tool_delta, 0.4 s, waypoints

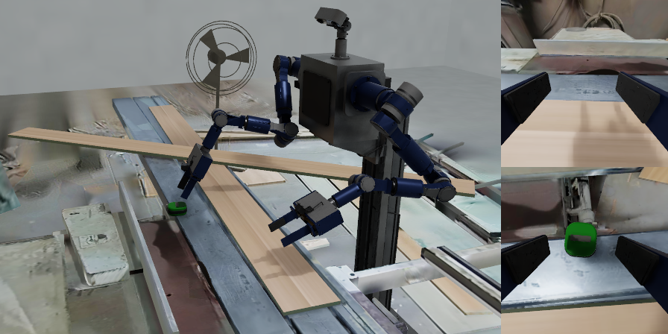R -254 776 1869, -48 87 -12, -25 0 97, 86. L 85 716 1396, -87 39 -31, -34 -2 94, 86. Camera 865, 0 34 94, 100 0 0

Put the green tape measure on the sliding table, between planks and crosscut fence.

R501496507501497501500 L500500500
